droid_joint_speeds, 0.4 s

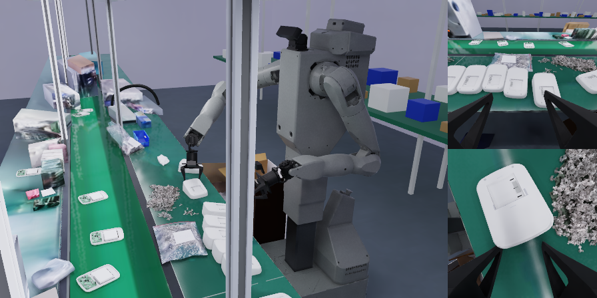R joints -60 -49 91 89 -34 -37 33, 573 -162 33, 12 34 -93, 96 -29 1, 69. L joints -30 3 4 -125 4 26 1, 451 256 139, 93 1 -36, 1 -100 -1, 89. Camera 1057 1634 883, -32 -88 -34, -94 34 0

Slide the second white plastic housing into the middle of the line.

[-0.16, 0.25, 0.12, -0.29, 0.41, 0.37, 0.54, 0.23, 0.00, 0.00, 0.00, 0.00, 0.00, 0.00, 0.00, 0.01]
